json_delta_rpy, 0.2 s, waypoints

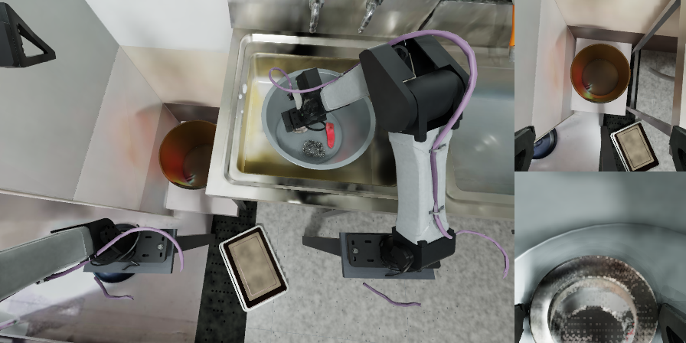R 426 -140 17, 31 11 -95, 34 -94 0, 89. L 280 357 462, 48 -1 -88, 2 -100 2, 90. Camera 38 -4 712, 27 1 -96, 2 -100 -1

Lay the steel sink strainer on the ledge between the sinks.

{"right": {"position": {"x": 1.3, "y": 0.2, "z": -6.7}, "rotation": {"roll": -0.4, "pitch": 0.9, "yaw": 0.0}, "grip": 1.00}, "left": {"position": {"x": 0.0, "y": 0.0, "z": 0.1}}}
